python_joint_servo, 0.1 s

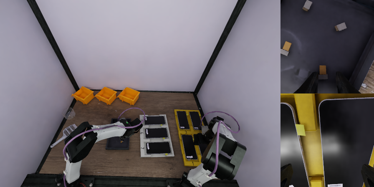R joints -35 95 60 -54 -1 -32, 230 -464 51, 1 0 -100, -6 -100 0, 87. L joints -50 116 76 -43 -27 -76, 308 63 28, 41 22 -89, 47 -88 0, 22. Camera -83 -48 859, 69 0 -73, 2 -100 1
right.servo_j([-0.610, 1.660, 1.041, -0.937, -0.010, -0.561])
right.gripper.move(0.087)
left.servo_j([-0.876, 2.017, 1.324, -0.754, -0.465, -1.324])
left.gripper.move(0.022)

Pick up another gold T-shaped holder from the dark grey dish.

right.servo_j([-0.664, 1.684, 1.075, -0.922, -0.008, -0.652])
right.gripper.move(0.088)
left.servo_j([-0.880, 2.024, 1.310, -0.750, -0.463, -1.318])
